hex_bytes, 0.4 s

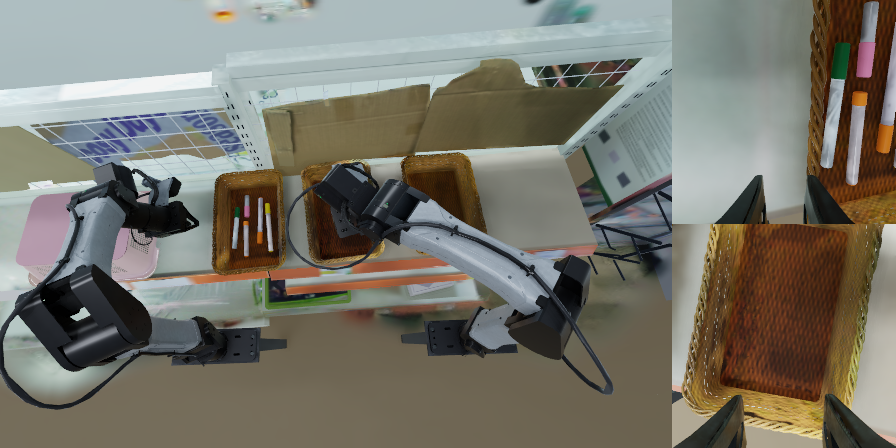R 17 644 261, -15 90 40, 95 2 31, 40. L -384 737 275, 28 93 22, 94 -31 11, 21. Camera 846, -3 94 34, 100 3 0

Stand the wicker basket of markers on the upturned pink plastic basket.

80080080080080080096C7ED84089A7567E77C8CB2
